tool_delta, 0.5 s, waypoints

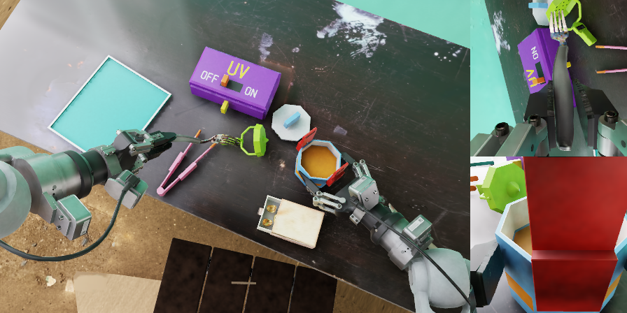R 159 824 240, -58 30 75, 79 0 61, 78. L -111 699 241, 61 62 49, -42 78 -47, 15. Camera 863, 0 96 29, 100 0 0

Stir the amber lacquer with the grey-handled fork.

R500500500500500499482 L553476504491498531485
